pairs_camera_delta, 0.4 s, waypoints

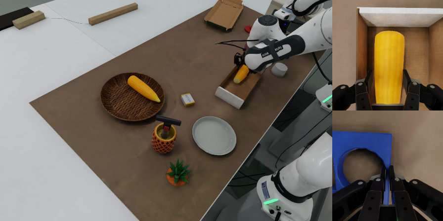R 648 -400 1352, -18 74 65, -97 -25 2, 9. L 403 -205 1141, 6 40 92, 81 52 -28, 54. Camera 761, 13 -60 -79

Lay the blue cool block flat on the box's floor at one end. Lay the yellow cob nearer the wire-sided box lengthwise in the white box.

R: position x=+1 y=+1 z=+2 rotation rx=+0.0 ry=+0.4 rz=-0.1 grip=-9 | L: position x=+0 y=-4 z=+6 rotation rx=+0.3 ry=+0.3 rz=+0.2
